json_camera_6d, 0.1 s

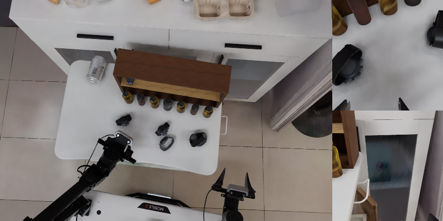R 277 250 1256, 21 -93 31, 98 21 -2, 88. L -169 121 1295, 34 -53 78, 85 53 -1, 45. Camera 1394, 0 -22 -98
{"right": {"position": [0.277, 0.250, 1.256], "rotation": [0.048, -0.307, -0.950, 0.977, 0.210, -0.019], "gripper": 0.088}, "left": {"position": [-0.169, 0.121, 1.295], "rotation": [0.406, -0.668, -0.623, 0.850, 0.527, -0.011], "gripper": 0.045}}

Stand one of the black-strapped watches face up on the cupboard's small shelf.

{"right": {"position": [0.277, 0.250, 1.256], "rotation": [0.048, -0.307, -0.950, 0.977, 0.210, -0.019], "gripper": 0.088}, "left": {"position": [-0.135, 0.116, 1.297], "rotation": [0.504, -0.706, -0.498, 0.798, 0.601, -0.043], "gripper": 0.044}}
